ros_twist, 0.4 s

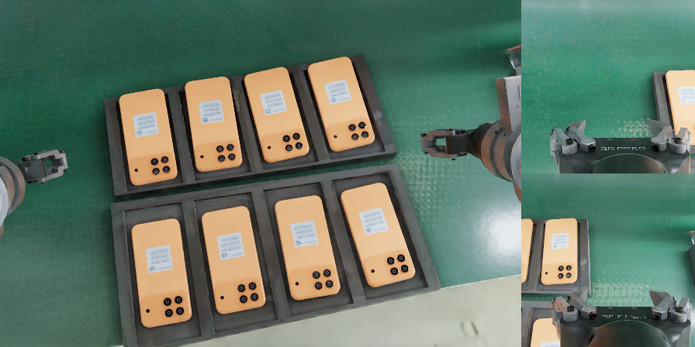R 429 -295 136, 49 1 -87, 1 -100 0, 85. L 480 324 136, 50 2 -87, 2 -100 0, 86. Camera 101 43 1022, 33 -5 -94, -16 -99 0

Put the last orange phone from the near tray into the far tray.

right_twist: {linear: {x: 0.001, y: 0.000, z: 0.000}, angular: {x: 0.00, y: 0.00, z: 0.00}}
right_gripper: {position: 0.086}
left_twist: {linear: {x: 0.000, y: 0.000, z: 0.000}, angular: {x: 0.00, y: 0.00, z: 0.00}}
left_gripper: {position: 0.085}
